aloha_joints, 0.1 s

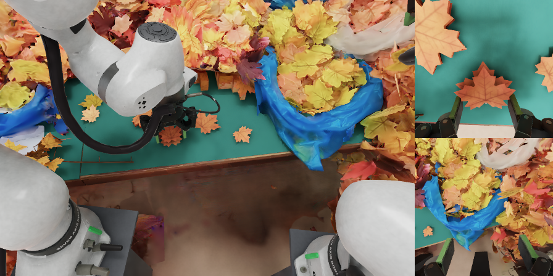R joints -4 -64 -6 -161 -3 126 -6, 347 -358 401, 49 -1 -87, 2 -100 2, 86. L joints -19 3 -13 -165 5 166 -54, 289 118 29, -2 1 -100, 34 -94 -2, 62. Camera -119 -9 703, 52 3 -85, 11 -99 3
[-0.324, 0.051, -0.232, -2.876, 0.083, 2.903, -0.943, 0.73, -0.064, -1.110, -0.112, -2.805, -0.051, 2.200, -0.104, 1.00]

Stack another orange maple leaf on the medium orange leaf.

[-0.326, 0.070, -0.226, -2.876, 0.106, 2.921, -0.961, 0.55, -0.064, -1.110, -0.112, -2.805, -0.051, 2.200, -0.104, 1.00]
